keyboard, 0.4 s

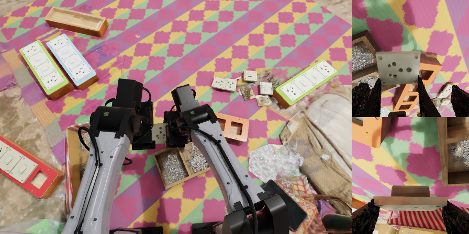R -29 646 194, -43 90 10, 7 15 -99, 72. L -84 589 195, 19 95 26, -7 -25 97, 93. Camera 764, 0 93 36, 100 0 0

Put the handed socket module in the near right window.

R> d1 f1 x11
